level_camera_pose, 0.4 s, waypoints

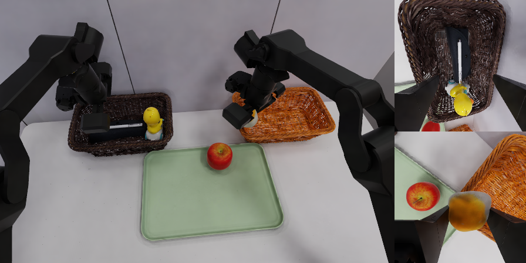R 144 526 438, -7 99 9, 74 -1 68, 47. L -249 501 448, -1 96 28, -9 -28 96, 85. Camera 667, 0 80 59, 100 0 0
R536632360493599509574499568047 L438625362499596528491472596085

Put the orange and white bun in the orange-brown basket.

R560639371497599510594499535041 L438625362499596528491472596086
